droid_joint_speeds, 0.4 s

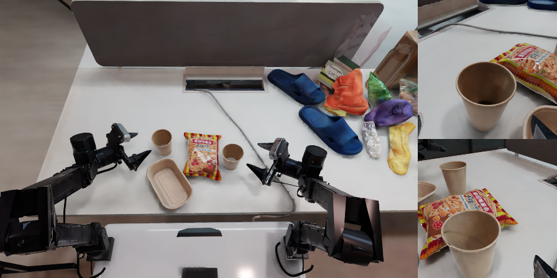R joints -10 71 15 30 -68 -25, 269 -192 122, 49 85 -19, 86 -51 -4, 87. L joints 7 75 25 20 55 25, 319 199 120, 58 -75 -31, -78 -62 4, 88. Camera -127 -15 869, 53 -2 -85, -2 -100 2

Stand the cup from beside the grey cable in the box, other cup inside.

[0.02, 0.07, 0.06, -0.09, -0.04, -0.10, 0.01, 0.00, 0.07, 0.07, -0.08, 0.05, 0.08, 0.00]
